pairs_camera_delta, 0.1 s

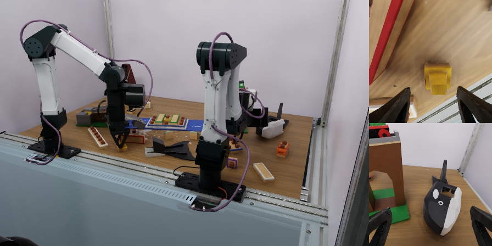R 261 -34 1148, 50 -16 85, 86 5 -50, 89. L -239 67 1105, -2 93 38, 38 36 -85, 54. Camera 503, 0 -93 -37

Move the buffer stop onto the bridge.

R: rotation rx=+0.1 ry=+0.0 rz=+0.0 | L: position x=+9 y=+11 z=+2 rotation rx=-0.4 ry=+0.6 rz=-1.6 grip=-1
